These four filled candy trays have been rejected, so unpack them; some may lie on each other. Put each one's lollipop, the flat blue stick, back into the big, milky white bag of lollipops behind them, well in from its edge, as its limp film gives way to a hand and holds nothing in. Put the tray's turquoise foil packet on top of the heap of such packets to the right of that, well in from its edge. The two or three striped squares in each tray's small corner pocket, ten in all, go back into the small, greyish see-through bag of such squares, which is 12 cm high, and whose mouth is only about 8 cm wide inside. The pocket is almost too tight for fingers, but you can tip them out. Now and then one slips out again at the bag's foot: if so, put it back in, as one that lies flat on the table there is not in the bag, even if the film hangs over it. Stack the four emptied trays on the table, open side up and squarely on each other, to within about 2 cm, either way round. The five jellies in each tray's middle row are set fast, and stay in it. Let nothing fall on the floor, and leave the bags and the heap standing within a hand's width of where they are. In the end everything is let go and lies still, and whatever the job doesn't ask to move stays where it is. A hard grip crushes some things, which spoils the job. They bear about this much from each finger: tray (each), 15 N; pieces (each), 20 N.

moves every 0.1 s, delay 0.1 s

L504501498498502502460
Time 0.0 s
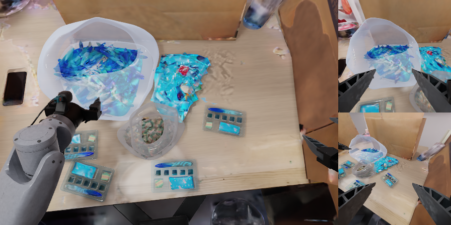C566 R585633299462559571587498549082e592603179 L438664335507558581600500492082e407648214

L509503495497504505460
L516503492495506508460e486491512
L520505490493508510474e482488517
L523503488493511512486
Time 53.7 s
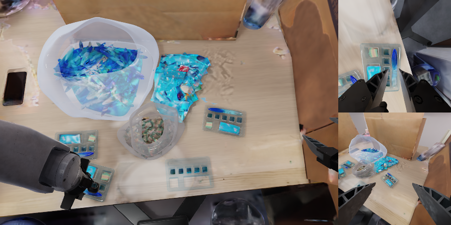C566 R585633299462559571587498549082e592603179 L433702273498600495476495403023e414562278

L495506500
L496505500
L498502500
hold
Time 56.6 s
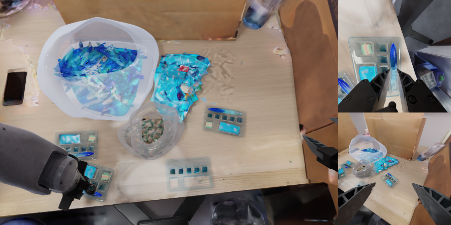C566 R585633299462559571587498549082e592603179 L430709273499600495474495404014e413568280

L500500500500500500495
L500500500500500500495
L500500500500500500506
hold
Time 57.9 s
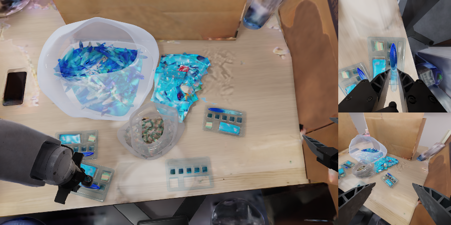C566 R585633299462559571587498549082e592603179 L430698279500600498477498403014e413557275

L501475528505496499500
L501479531506496499500
L501482534507495499500
L501487536507494498500e491497492
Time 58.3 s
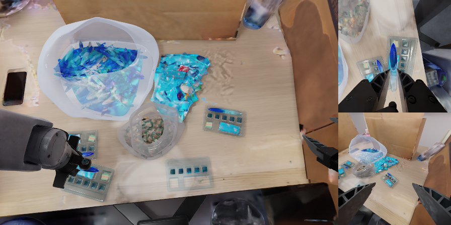C566 R585633299462559571587498549082e592603179 L431689290501600504483504402014e412551270

L500491537507494498500e490502494
L500495538508494498500
L501498537508494498500
L501499536508493498500
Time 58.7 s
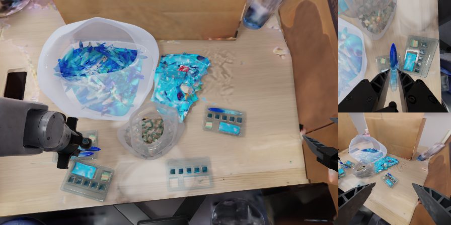C566 R585633299462559571587498549082e592603179 L431686305503599515492515401014e410551269

L501499536508493498500
L501500536507494498500
L501500537507494499500
L501499537508493499500
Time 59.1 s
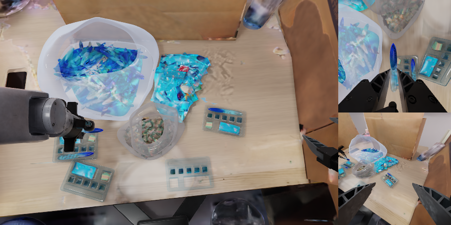C566 R585633299462559571587498549082e592603179 L431686319504597525502525403014e408555271

L501499536508494498500e493515504
L501500536507494498500e493517504
L501500536508493498500
L502500536508493498500
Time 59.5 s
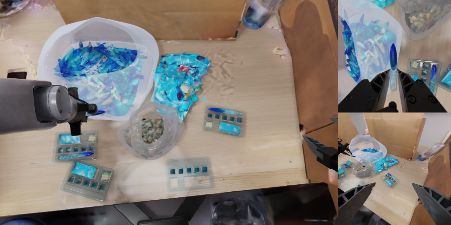C566 R585633299462559571587498549082e592603179 L432686334503593536512536407014e407561273

L501500535507493498500
L501499536508494498500
L501499536508494498500
L501501536507494498500
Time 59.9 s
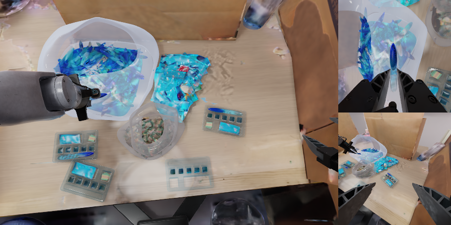C566 R585633299462559571587498549082e592603179 L432686348502588547522545414014e408566276

L502501536507494498500
L502502536507494498500e502522508
L502504535507494498500e503525509
L501508534507494498500
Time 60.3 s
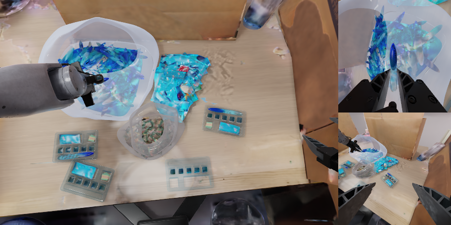C566 R585633299462559571587498549082e592603179 L432686363500583555531553421014e410574280

L501511533506495499500
L502514532506495499500
L502515529505496499500
L502511518503498499500
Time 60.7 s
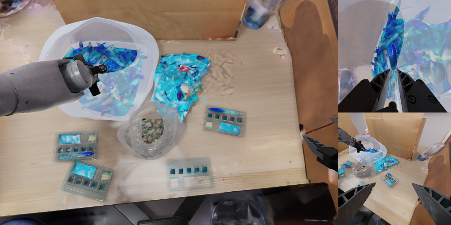C566 R585633299462559571587498549082e592603179 L432691376497578562538559429014e415584284

L502509514502498499500
L501509515502498499500
L502510514502499499500
L501508511502499499500
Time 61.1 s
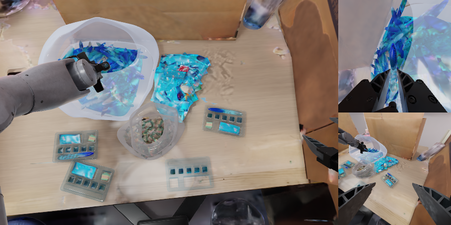C566 R585633299462559571587498549082e592603179 L433695382496576565540561431014e419591286

L502505507
L502504505
L502504506501499500500
L501504506
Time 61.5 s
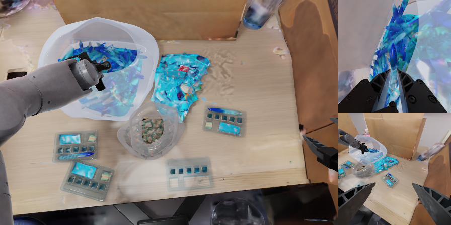C566 R585633299462559571587498549082e592603179 L433698385495575566541561433014e422595287

L502504506
L502504507
L502503506501499499500
L502501503501499499526
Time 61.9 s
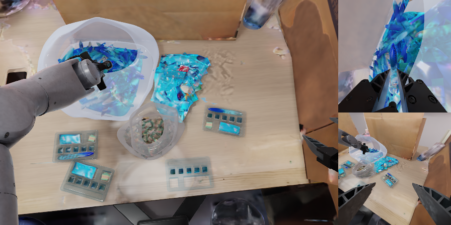C566 R585633299462559571587498549082e592603179 L433700387495575566542562433014e424599288

L501500502501500500526
L501499502500500500515
L501499501
L501499501
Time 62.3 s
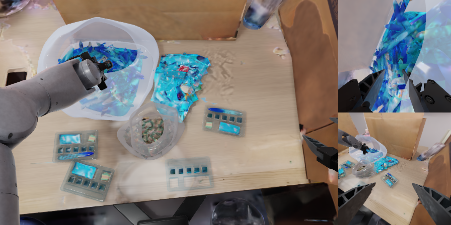C566 R585633299462559571587498549082e592603179 L433700387495575566542562434039e424599288

L501499501
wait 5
L500495496500499499500
L500491491499498499500
L499486483497497499500
L499482479496496498500
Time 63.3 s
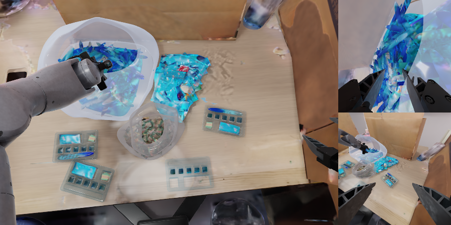C566 R585633299462559571587498549082e592603179 L433698385494576565544561434039e422595287

L500480475496495497500
L500481471496494497500
L500485468495494496540
L500487468494494496540
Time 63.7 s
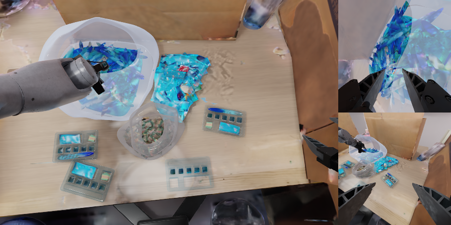C566 R585633299462559571587498549082e592603179 L432691374491580559552555434046e414585284

L499489467493493496528
L500491467494492496510e477494484
L499495466494492496500e476499483
L501499464493491494500
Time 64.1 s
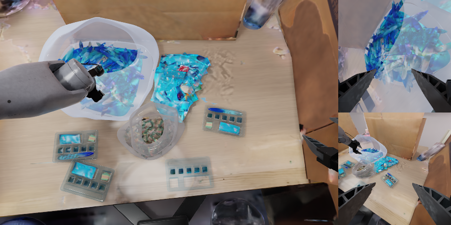C566 R585633299462559571587498549082e592603179 L431687360489586550562546436082e406580279

L500499464493491495500
L500499465493492495500
L500500465493492495500
L499500466493491496500
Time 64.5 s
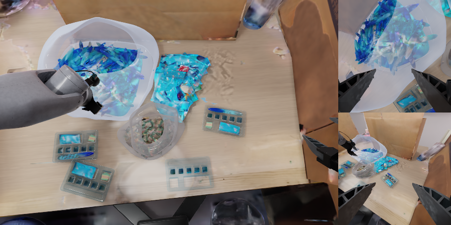C566 R585633299462559571587498549082e592603179 L431687345489591539573534441082e399579273

L500500465493492496500
L500500465493492496500
L499500465493491495500
L500499466493491495500
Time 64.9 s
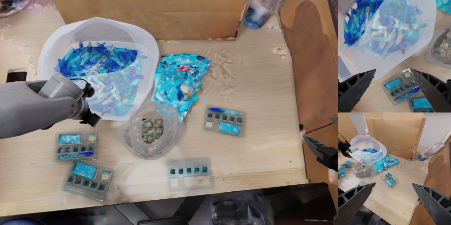C566 R585633299462559571587498549082e592603179 L430687330490596527582523448082e394578267

L499500465493492496500
L499502465493492496500
L499506464493492496500
L499508465493492496500
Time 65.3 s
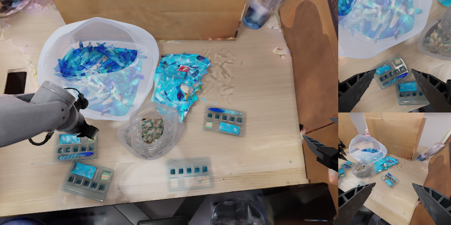C566 R585633299462559571587498549082e592603179 L430687316493598516589513457082e389578262

L499512466494493497500
L498515468495493497500e494502491
L499520467494494497500
L498520472495495498500
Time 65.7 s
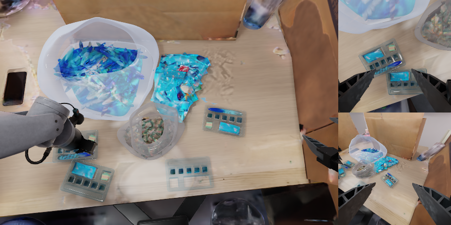C566 R585633299462559571587498549082e592603179 L429692303497600507594506466082e386579257

L500514481497497498500
L500513485497498499500
L500514487498498499500
L500514487498498499500
